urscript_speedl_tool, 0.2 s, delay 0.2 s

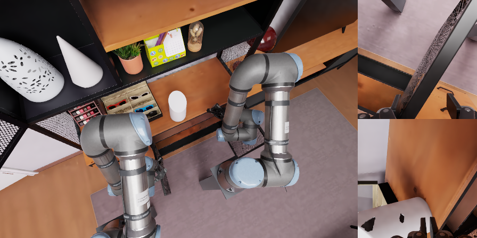R 194 1003 481, -73 56 39, 44 82 -35, 9. L -147 1176 152, 7 99 8, -67 11 -73, 62. Camera 644, 0 92 39, 100 0 0

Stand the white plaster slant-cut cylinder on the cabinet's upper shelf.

speedl(in_tool([-0.030, -0.030, 0.029, 0.09, 0.02, 0.05]), a=5) # right
rq_move(254) # right
speedl(in_tool([-0.018, 0.043, -0.014, 0.00, 0.02, 0.21]), a=5) # left
rq_move(75) # left
